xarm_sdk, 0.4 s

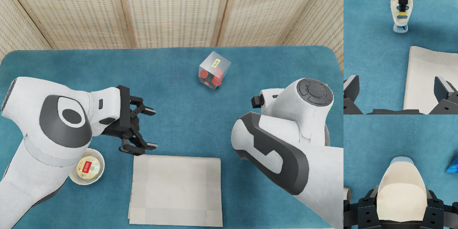R 455 -297 122, 1 1 -100, 9 -100 -1, 43. L 440 22 253, 6 -71 -71, -100 -9 1, 85. Camera 236 -24 863, 38 0 -93, 1 -100 1
right.set_servo_cartesian([455.2, -297.2, 121.9, -179.6, -0.4, 5.0])
right.set_gripper_position(427)
left.set_servo_cartesian([440.4, 22.0, 253.2, 179.6, -45.2, -84.7])
left.set_gripper_position(848)

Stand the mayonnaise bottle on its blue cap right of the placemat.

right.set_servo_cartesian([454.5, -298.3, 119.0, -179.6, -0.4, 5.0])
right.set_gripper_position(107)
left.set_servo_cartesian([440.5, 22.1, 253.2, 179.5, -45.2, -84.7])
left.set_gripper_position(847)
